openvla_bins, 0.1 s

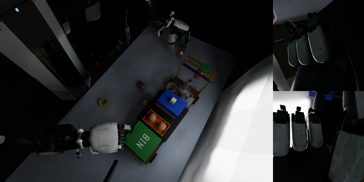R -62 148 570, 35 -40 85, -92 1 39, 45, tips 39 103 69, 40 33 75, 23 74 8, 39 72 -5, 53 72 -17. L 248 -259 847, 30 95 13, 94 -32 15, 60, tips 28 -115 74, 29 -29 78, 20 -74 9, 32 -73 -5, 47 -73 -20. Camera 717, 0 -41 -91

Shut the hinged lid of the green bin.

128 128 128 128 128 128 135 128 128 128 128 128 128 128 128 128 128 128 128 128 128 128 128 128 128 128 128 128 178 128 128 128 128 128 128 128 128 128 128 128 128 128 128 128
